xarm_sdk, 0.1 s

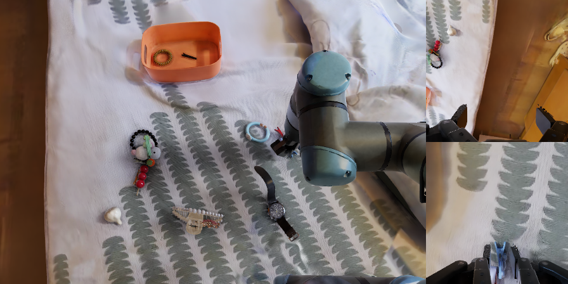R 362 -298 40, 1 -7 -100, -15 99 -7, 28. L 375 321 430, 48 1 -88, 1 100 2, 88. Camera 144 3 760, 39 -17 -91, -39 -92 0
right.set_servo_cartesian([362.4, -297.6, 40.3, -175.7, 0.1, -171.3])
right.set_gripper_position(268)
left.set_servo_cartesian([375.2, 320.9, 429.6, 179.0, 28.6, 178.7])
left.set_gripper_position(849)

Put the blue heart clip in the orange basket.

right.set_servo_cartesian([361.6, -297.7, 37.7, -175.3, -0.1, -170.8])
right.set_gripper_position(270)
left.set_gripper_position(850)
